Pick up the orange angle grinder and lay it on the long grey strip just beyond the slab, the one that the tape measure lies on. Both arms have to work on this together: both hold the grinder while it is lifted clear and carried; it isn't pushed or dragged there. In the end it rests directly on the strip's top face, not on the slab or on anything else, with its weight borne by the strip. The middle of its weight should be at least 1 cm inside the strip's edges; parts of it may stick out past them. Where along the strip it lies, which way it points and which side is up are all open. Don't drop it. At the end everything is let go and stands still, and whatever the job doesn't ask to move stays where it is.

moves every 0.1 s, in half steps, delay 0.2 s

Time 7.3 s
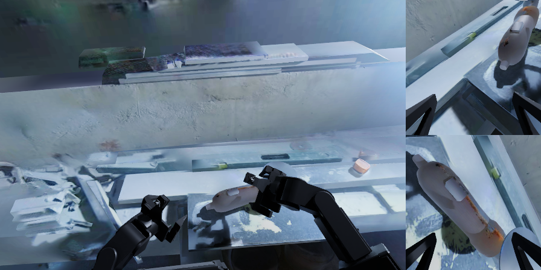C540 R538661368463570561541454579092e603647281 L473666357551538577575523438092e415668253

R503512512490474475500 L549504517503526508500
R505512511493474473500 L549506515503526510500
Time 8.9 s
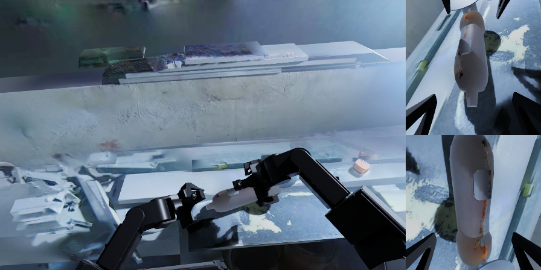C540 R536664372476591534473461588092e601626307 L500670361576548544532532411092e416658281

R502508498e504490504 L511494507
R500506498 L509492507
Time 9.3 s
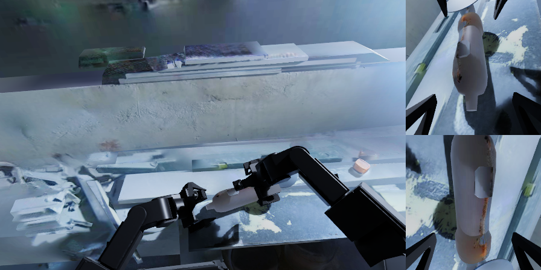C540 R537665372478592533471462588092e602624308 L501670361576548543530533410092e416658282

R504502498 L508490505
R504502498 L507490507
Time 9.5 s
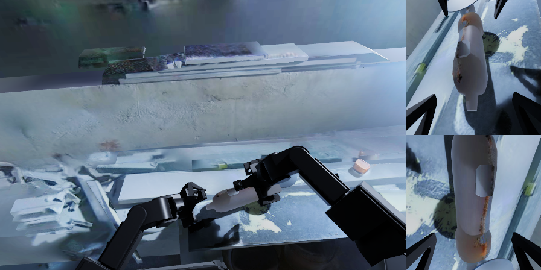C540 R537665372478592533471462588092e602623309 L501670361577548543530533410092e416658282

R504502500 L510490505
L507490507
L510490505
L507490507
L510490505
L507490507
L507490507
L508490505
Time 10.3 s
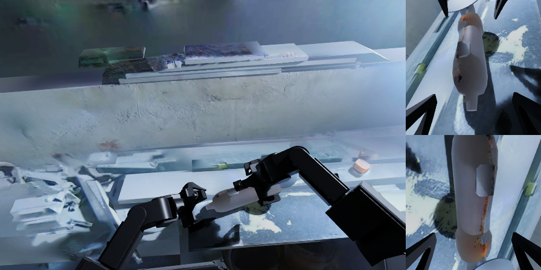C540 R537665372479592533471462588092e602623309 L501670361577548543530533410092e416658282

L508490505
L510490505
L509490507
L510490505
L508490505
L507490507
L510490505
L507490507
L508490505
L508490505
R497526510 L524508520
R496548520 L537522532
R493544511 L536522526
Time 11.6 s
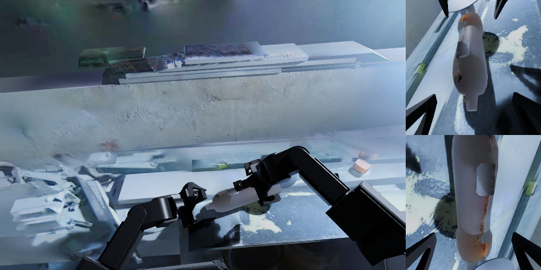C540 R538666373479592534470461587092e602623309 L501671361577548543530533411092e417658283

R484542502 L526520521
R486542503e489502509 L520518522
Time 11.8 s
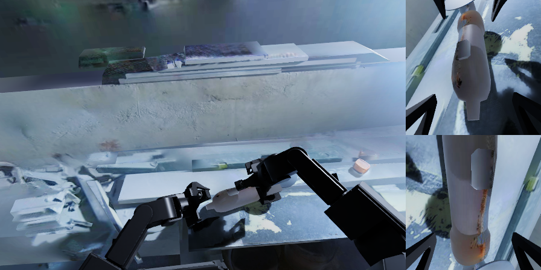C540 R539669376480592535471460587092e601624309 L505674364577547543530533410092e419657285

R486544501e489498511 L522516520
R494536499 L525510516
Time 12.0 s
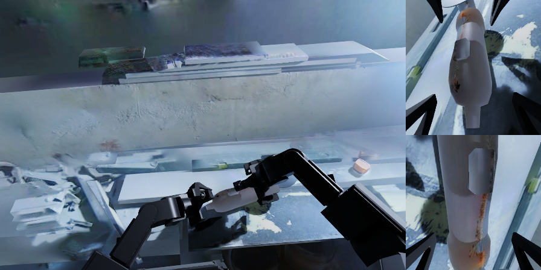C540 R538672377479591535472460587092e600625310 L506676365577547543530533410092e421657286

R493518507 L519506514
R487514507 L517504514
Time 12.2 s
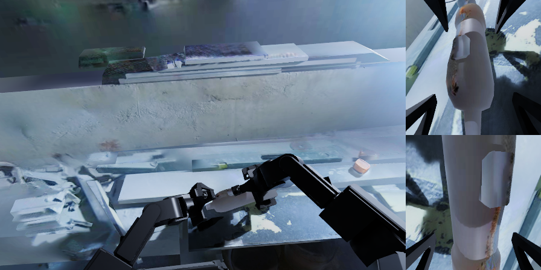C540 R537677376480592533471462588092e599625310 L508678366577548543530533410092e422657287

R485516505 L515502513
R487516505 L517502514
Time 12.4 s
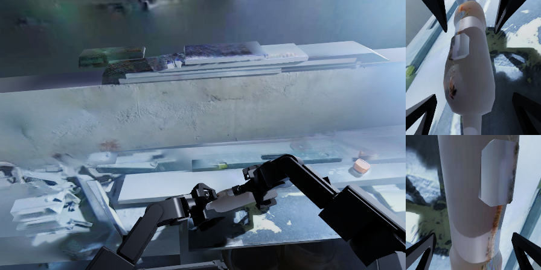C540 R538678377480592533471462588092e599625310 L509680367577548543530533410092e423657288

R488516503 L517502514
R488514503 L515500511
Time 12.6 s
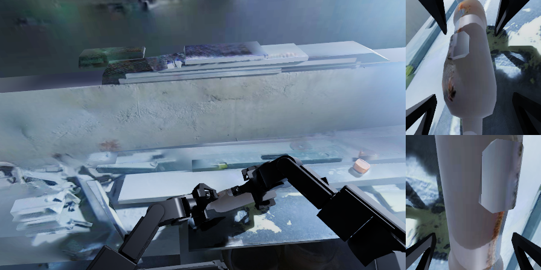C540 R537679378480592533471462588092e598625311 L509681368577548543530532410092e424656289

R488510501 L511496509
R488504499 L509492507
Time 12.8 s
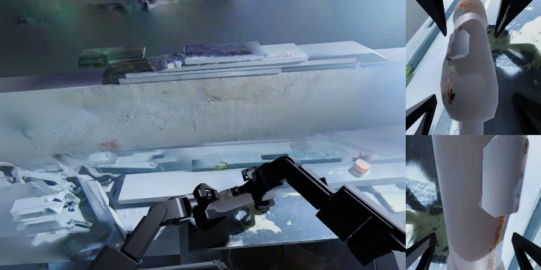C540 R537681378480592533471462588092e598625311 L510682368577548543530532410092e425656289

R490502499 L509490507
R488502499 L509490507
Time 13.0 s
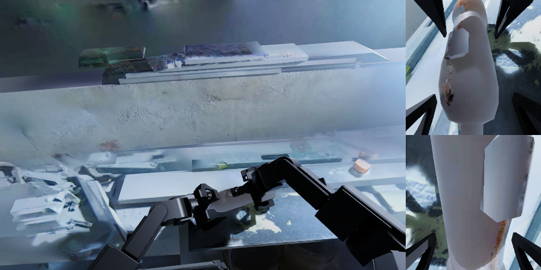C540 R537681378480592533471462588092e597625311 L510682369577548543530532410092e425656290

R488502499 L509488507
R490502499 L509488507
R488502499 L509488507
R490502499 L509488507
R488502499 L509488507
R488502499 L508492505
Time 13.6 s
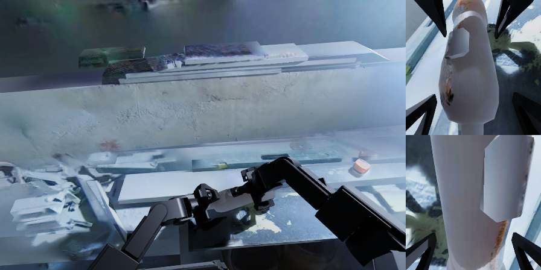C540 R537681378480592533471462588092e597625311 L510682369577548543530532410092e425656290

R488502499 L504498500
R488502499
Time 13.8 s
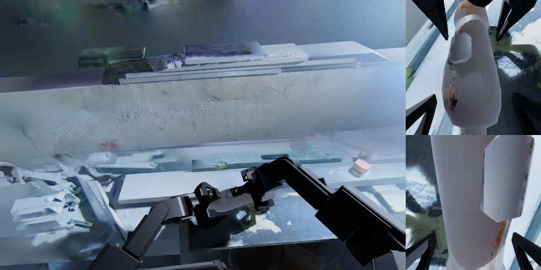C540 R537681378480592533471462588092e597625311 L511681369577547543530533410092e425656290

R488502499
R492502499
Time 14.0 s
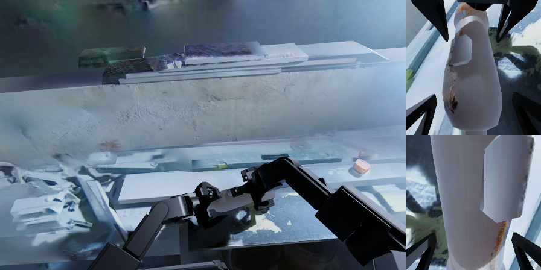C540 R537681378480592533471462588092e597625311 L511681369577547543530534411092e425656291

hold
hold
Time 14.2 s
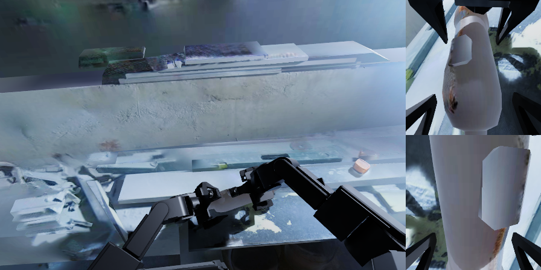C540 R535681378479592533471462588092e597626311 L511681369577547543530534411092e425656291

hold
R502502500498500500460 L500500500500500500460
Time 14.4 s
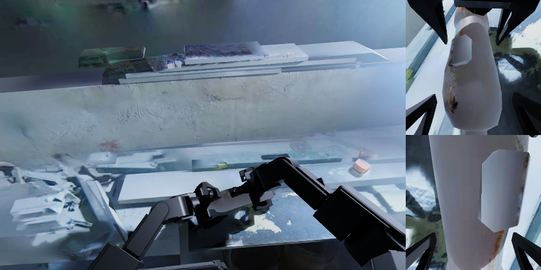C540 R535681378479592533471462588092e597626312 L511681369577547543530534411092e425656291

R500500500498500500460 L500500500500500500460
R500500500500500500460 L500500500500500500460
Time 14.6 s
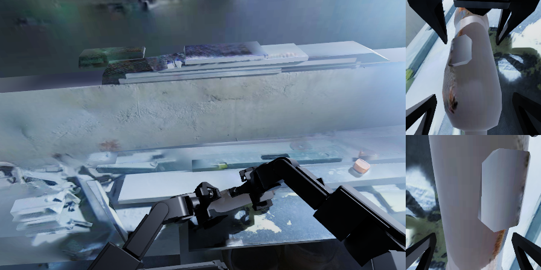C540 R535681378479592533471462588085e597626312 L511681369577547543530534411085e425656291

R496498500500500500460 L500500500500500500460
R498498500500500500460 L500500500500500500460
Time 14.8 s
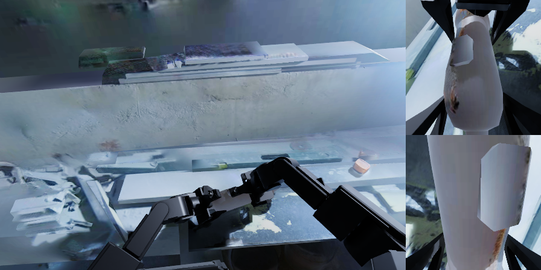C540 R536682379479592533471462588069e597626312 L511681370577547544530534411063e425656291

R496498500500500500460 L500500500500500500460
R496498500
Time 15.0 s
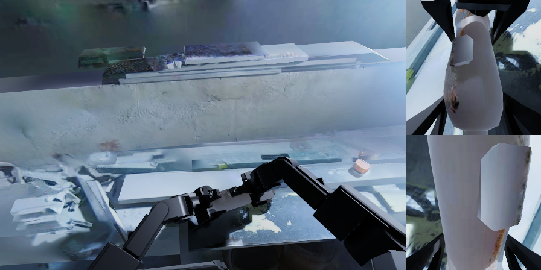C540 R536682379479592533471462588069e597626312 L511681370577547544530534411063e425656291

hold
R496498500
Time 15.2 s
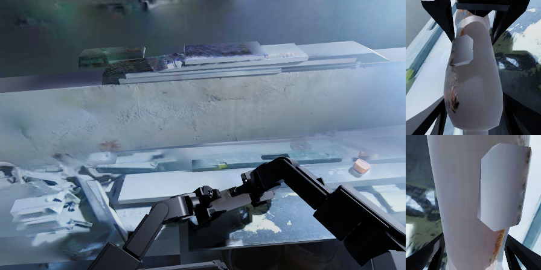C540 R536682379480592533471462588069e596626312 L511681370577547544530534411063e425656291

R496498500
R498476502 L500478502
R498454504 L500456502
R497422508 L499424508
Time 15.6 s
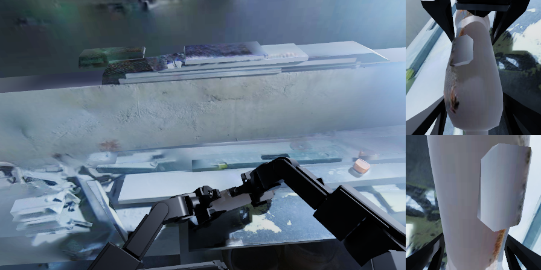C540 R536682379480592533472463588069e596626312 L511681370576548544530534411063e425656291

R494390518508498505490 L499392514504500496490
R493398529514496505490 L500404522511500495490
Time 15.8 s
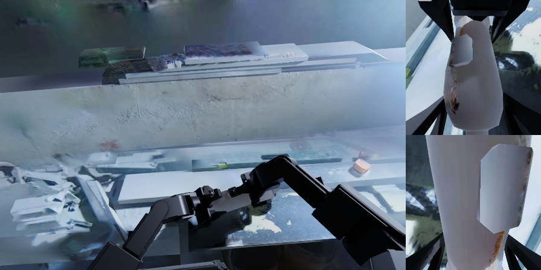C540 R536681377482594529472467590069e596625312 L511680368575551541528531409063e426655291

R495422532516496506490e511468511 L502428524515500493490
R494450518512498505490 L503458512509500493490
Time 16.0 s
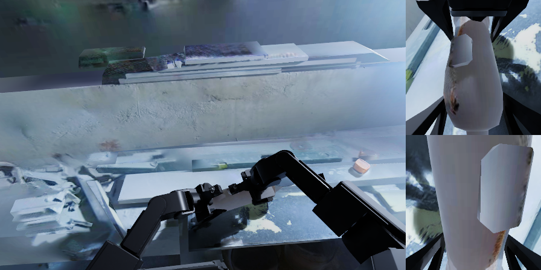C540 R536676376482595527472469591069e596624313 L511675368575553540528530409063e426655291

R499462512510498501490 L503468506505500494490
R497462510508496501490 L503468506505500494490
